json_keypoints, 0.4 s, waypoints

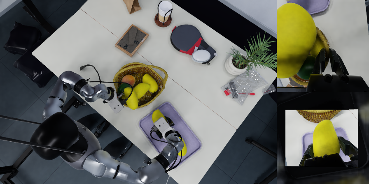R 312 -214 73, 29 66 -69, 96 -21 19, 62. L 261 2 74, 22 -39 -89, -91 24 -33, 11. Camera 146 -216 1075, 20 18 -96, 65 -76 0
{"right": {"points": [277.6, -293.4, 156.2, 272.8, -205.5, 65.0, 351.3, -222.9, 80.8]}, "left": {"points": [233.9, 48.1, 181.5, 246.7, 5.2, 69.1, 274.8, -2.1, 79.3]}}

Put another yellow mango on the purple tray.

{"right": {"points": [275.7, -298.6, 154.3, 290.8, -214.8, 67.1, 331.2, -224.6, 74.9]}, "left": {"points": [234.0, 48.1, 181.5, 251.6, 3.9, 70.9, 269.8, -0.9, 77.5]}}
